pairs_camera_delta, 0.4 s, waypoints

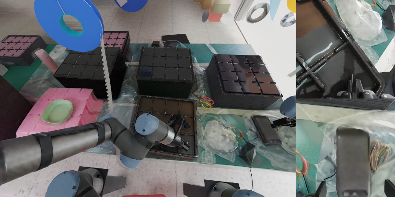R 673 140 627, 4 47 88, 100 -5 -2, 87. L 183 230 616, 63 47 62, 54 30 -78, 11. Camera 750, -4 -54 -84

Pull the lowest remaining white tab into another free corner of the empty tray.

R: position x=+0 y=+0 z=+0 rotation rx=+0.1 ry=+0.0 rz=+0.0 grip=+1 | L: position x=-126 y=-71 z=-56 rotation rx=+0.6 ry=-0.2 rz=-1.3 grip=+16
